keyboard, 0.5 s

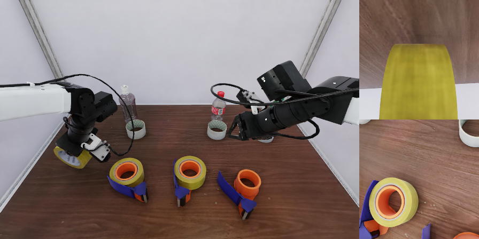R 167 370 385, -44 80 41, 88 31 35, 54. L -340 452 404, -52 83 19, -28 5 -96, 42. Camera 575, 0 63 77, 100 0 0

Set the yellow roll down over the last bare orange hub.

R> a40 r24 s30 k3 j3 x1 L> d130 r45 s29 i12 e23 l17 x12
